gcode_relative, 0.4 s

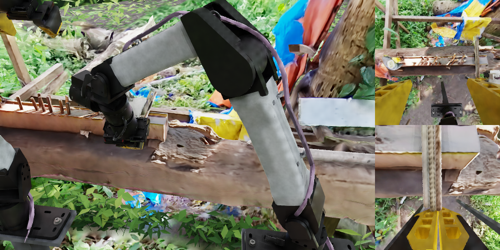R 216 92 56, 42 -2 -91, 0 -100 2, 0. L 279 322 310, 47 0 -89, -1 -100 -1, 94. Camera -340 -114 516, 82 11 -57, 13 -99 0

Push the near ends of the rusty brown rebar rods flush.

T1 G91 G1 X2.5 Y0.4 Z-0.3
